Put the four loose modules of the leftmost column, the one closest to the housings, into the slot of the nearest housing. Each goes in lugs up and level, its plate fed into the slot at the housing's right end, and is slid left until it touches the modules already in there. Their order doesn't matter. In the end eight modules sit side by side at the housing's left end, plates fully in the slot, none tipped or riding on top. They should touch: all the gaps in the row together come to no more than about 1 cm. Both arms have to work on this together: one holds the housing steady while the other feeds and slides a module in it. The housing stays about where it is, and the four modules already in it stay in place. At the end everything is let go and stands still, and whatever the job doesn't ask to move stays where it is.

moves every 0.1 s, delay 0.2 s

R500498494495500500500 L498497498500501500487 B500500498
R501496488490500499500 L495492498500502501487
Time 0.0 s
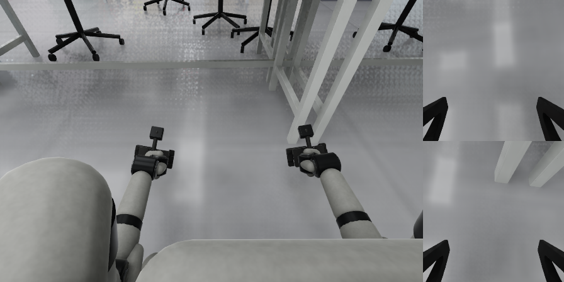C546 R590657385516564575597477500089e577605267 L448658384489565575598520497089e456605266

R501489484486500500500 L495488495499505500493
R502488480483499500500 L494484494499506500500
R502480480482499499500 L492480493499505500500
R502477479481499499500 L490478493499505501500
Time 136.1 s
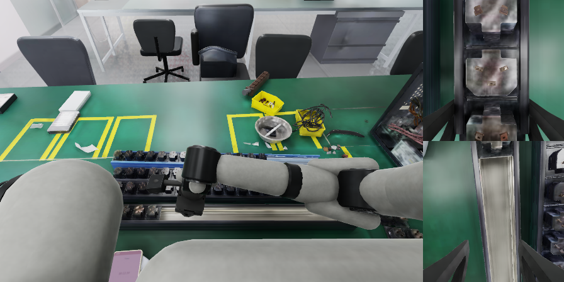C545 R487641321480598504509498600049e569581297 L398661323543590499499499400062e415574259

R535503489499508499500
R535502490499507498500
R536503489499508498500
R536502489499508499500
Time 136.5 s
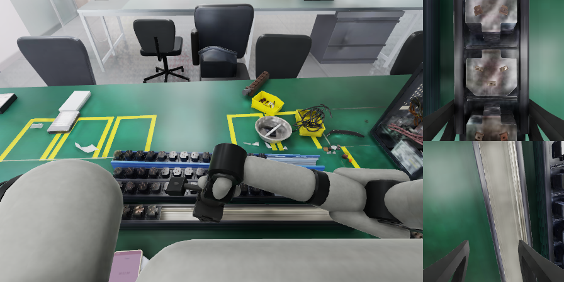C545 R499641317480598505520498598049e579583292 L398661323543590499499499400062e415574259

R537503487499508499500
R538503486498508498500
R537503486498508499500
R537502488499508499500
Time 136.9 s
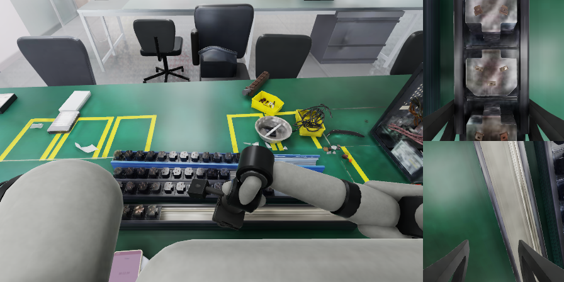C545 R512641313481598508530499595049e590584284 L398661323543590499499499400062e415574259

R537503486499508499500
R535503485499508499500
R534503485498507499500
R533502486498507499500
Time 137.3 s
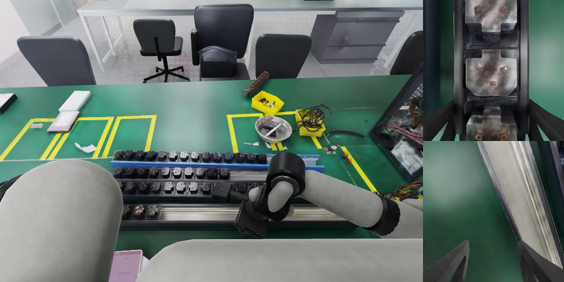C545 R526641310483598510541498591049e600584274 L398661323543590499499499400062e415574259

R532502488499507499500
R529502487499507500500
R526502487498506499500
R525501490499505498500
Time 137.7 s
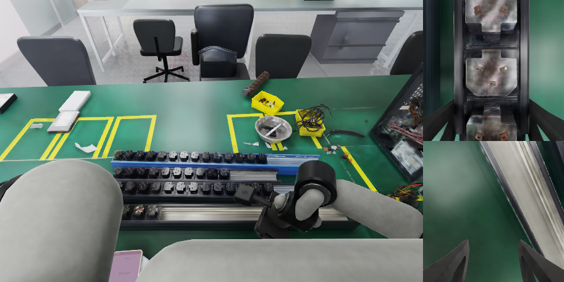C545 R538642306483598511550499587049e609580265 L398661323543590499499499400062e415574259

R523499493500504499500e518462498
R524498493500504499500
R525498495501505498500
R524498494500505498500
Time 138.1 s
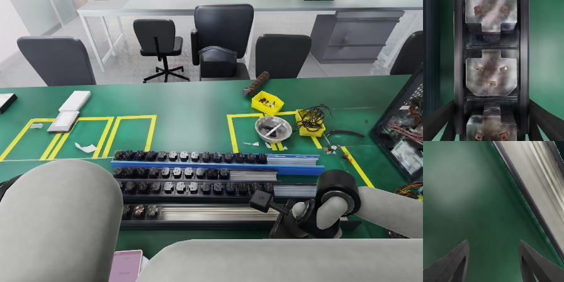C545 R546643302483598510556501583049e617568262 L398661323543590499499499400062e415574259

R523498494500505498500
R522498494500505499500
R523498493500505499500
R523498493500505499500
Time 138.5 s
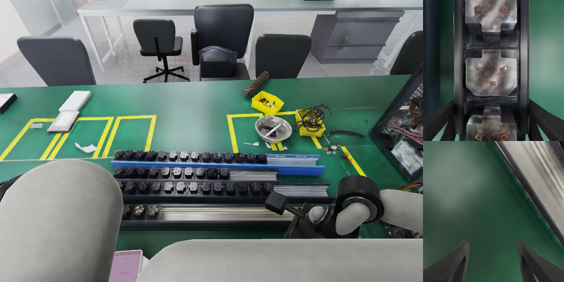C545 R554643300484598512561500579049e621556261 L398661323543590499499499400062e415574259

R522498493499505499500
R522498493499505499500
R521498492499505500500e499469496
R521499491499504500500e498469495
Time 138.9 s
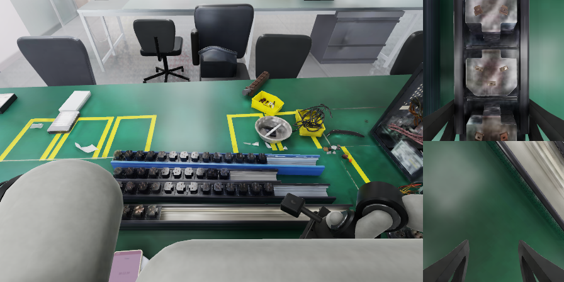C545 R562643298486598514566499575049e623545259 L398661323543590499499499400062e415574259

R526498499501504498500
R526496502502505498500
R524498494500505499500
R524500492499505499500
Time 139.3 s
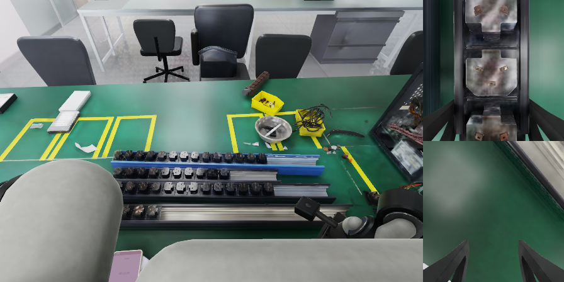C545 R569642295486598513571501571049e622536256 L398661323543590499499499400062e415574259

R525500493500505498500
R524499492500505499500
R526499491499505499500
R530500491499506498500
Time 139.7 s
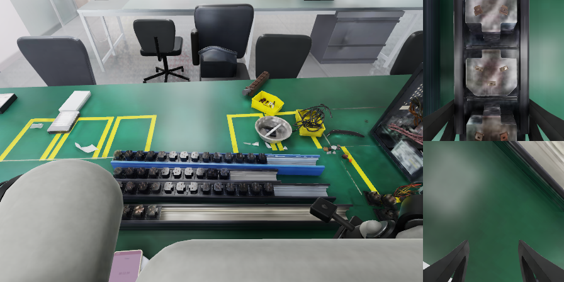C545 R577642293487598515576500565049e622529254 L398661323543590499499499400062e415574259

R533499489500507499500
R535499487499508499500
R539499486499508498500e493482485
R539499487499508499500e493485484
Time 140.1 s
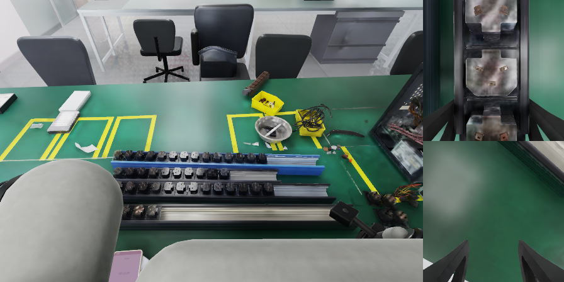C545 R587642290488598516581500559049e620522251 L398661323543590499499499400062e415574259

R529496500502506499500
R526494507504506500500
R530497492500508501500
R542498486499509499500
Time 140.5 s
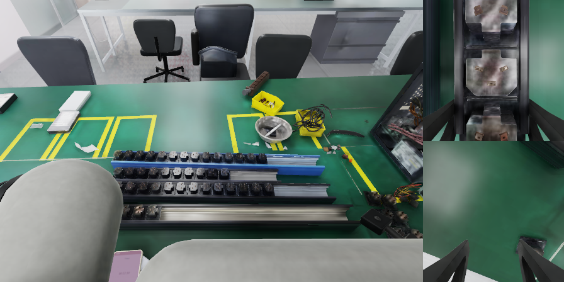C545 R600643286491598517586499551049e618516247 L398661323543590499499499400062e415574259

R540500485499509499500
R535502485499509500500
R528502487499507500500
R524508490499505499500
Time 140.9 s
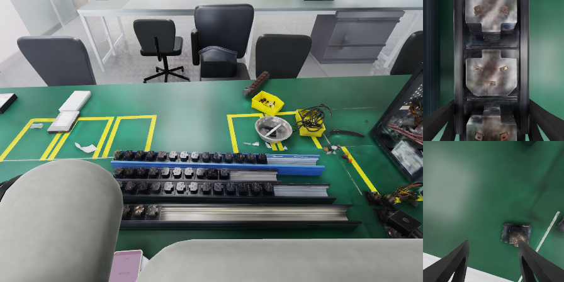C545 R614643283493598518591499541049e617514245 L398661323543590499499499400062e415574259

R520514492499505500500
R518515492499504501500
R509514498
R505513500
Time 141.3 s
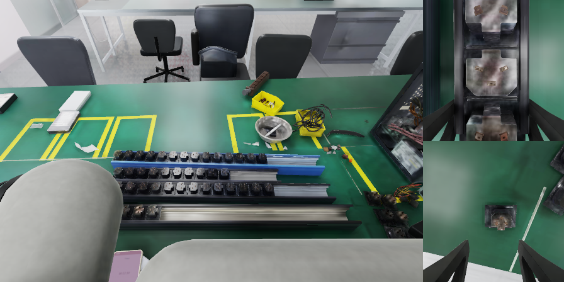C545 R624647278495598517594499534049e618516246 L398661323543590499499499400062e415574259

R502512499
R502509499
R503507499
R502507500
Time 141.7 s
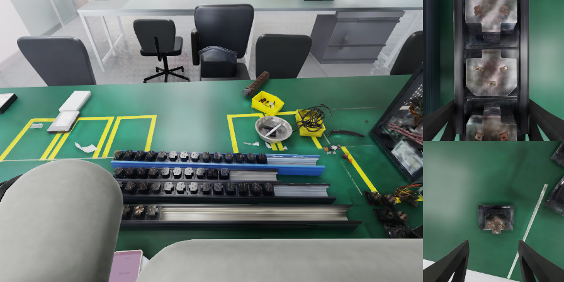C545 R627652278494598517594500534049e619520249 L398661323543590499499499400062e415574259

R502507500
R502507500
R502505501
R501502501
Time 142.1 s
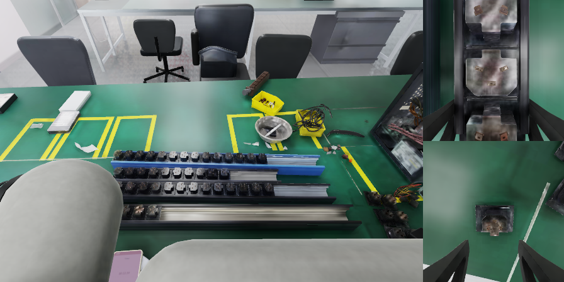C545 R627655277494598517594500534049e620523250 L398661323543590499499499400062e415574259

hold
hold
hold
R501505501
R500511502
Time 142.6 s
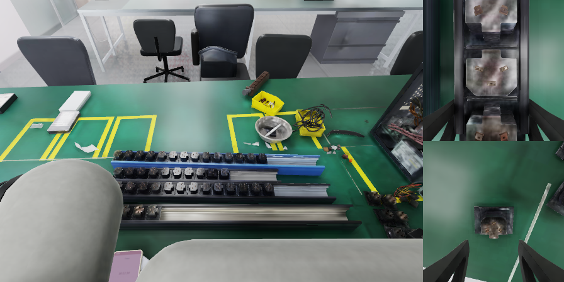C545 R628656278494598517594500533049e620524250 L398661323543590499499499400062e415574259

R497515503
R497515503
R498512502
R499507501
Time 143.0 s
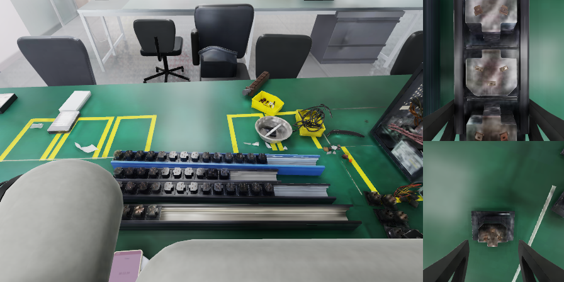C545 R627660279493598517594500533049e621528252 L398661323543590499499499400062e415574259

R500506501
R501506501
R501507500
R500505500
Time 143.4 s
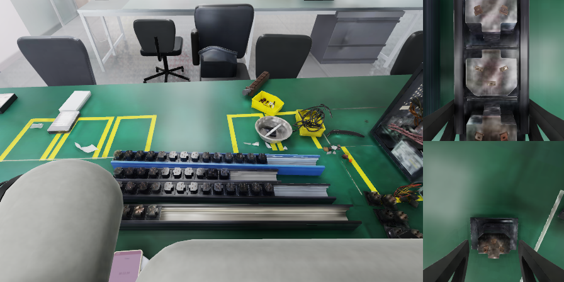C545 R627664279493598517594501533049e622531253 L398661323543590499499499400062e415574259

R500504500
R500505500
R500503500
hold
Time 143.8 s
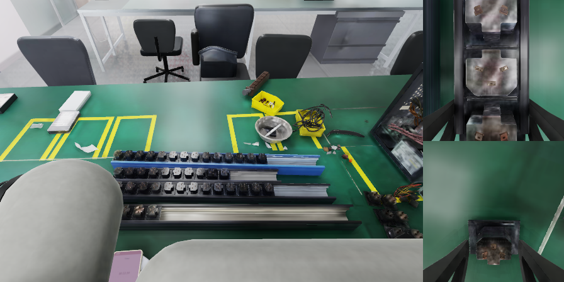C545 R627666279493598517594501533049e622534254 L398661323543590499499499400062e415574259

hold
hold
hold
hold
R500499501500500500460
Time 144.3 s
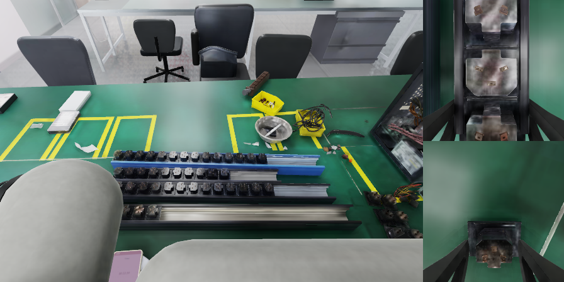C545 R627667279493598517594500533049e622534254 L398661323543590499499499400062e415574259

R500499500500500500460
R500499500500500500465
R500499500500500500470
R500499500500500500470
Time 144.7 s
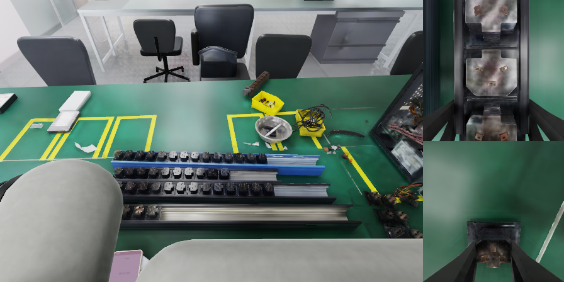C545 R627667279494598517594500533032e622534254 L398661323543590499499499400062e415574259

R500499500500500500470
R500492500
R500485500
R501475503500498499490
R504468505500496499490
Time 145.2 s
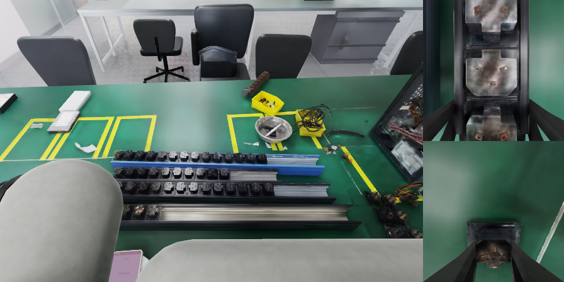C545 R627666279493598518594501533032e622533254 L398661323543590499499499400062e415574259

R505477510500491499490
R505489514499487499490
R501497516499485500490
R499498520500485500490
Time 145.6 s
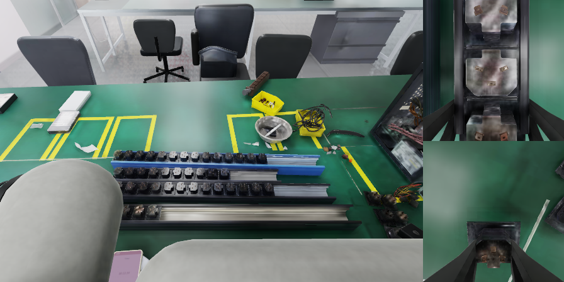C545 R627658282493598518591500540032e621526252 L398661323543590499499499400062e415574259

R500498518499486500490
R501499517499486500490
R502499518500486499490
R501499518500486499490
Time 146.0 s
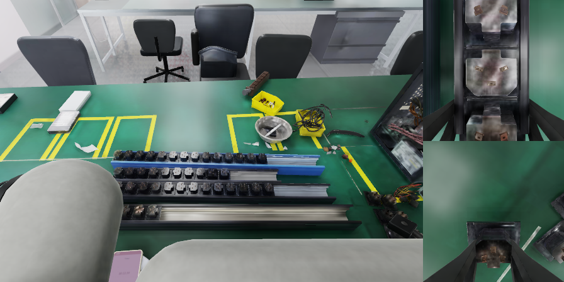C545 R626657290489598516581500558032e621527253 L398661323543590499499499400062e415574259

R499498518499486500490
R501498518499486500490
R502498518500486500490
R501499517500486500490
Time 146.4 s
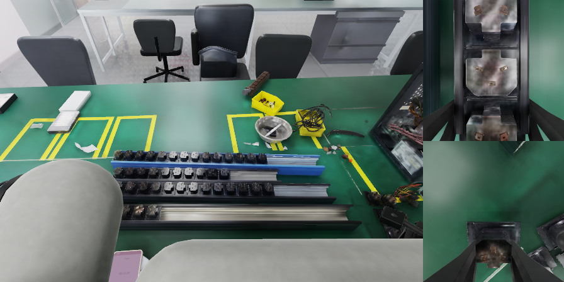C545 R626657297486598513569500573032e622529255 L398661323543590499499499400062e415574259

R499499518500485500490
R499498520500485500490
R500498520500485500490
R500498520500485500490
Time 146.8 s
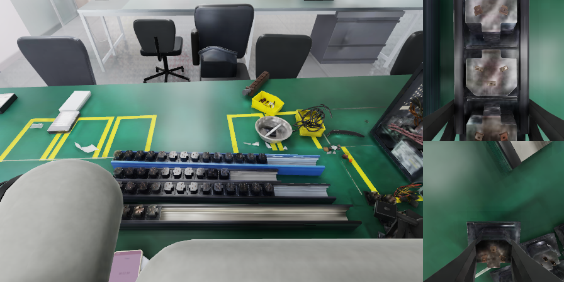C545 R626657304484598511553500585032e622532257 L398661323543590499499499400062e415574259

R500498519499485499490
R500498519499485499490
R499498520500485500490
R500499520500485500490
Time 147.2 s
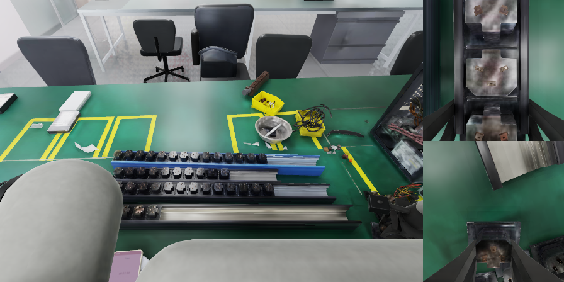C545 R626657312482598507534499594032e622535260 L398661323543590499499499400062e415574259

R501499518499485500490
R500499515499488500490
R500499510499490499490
R500500505499494499490
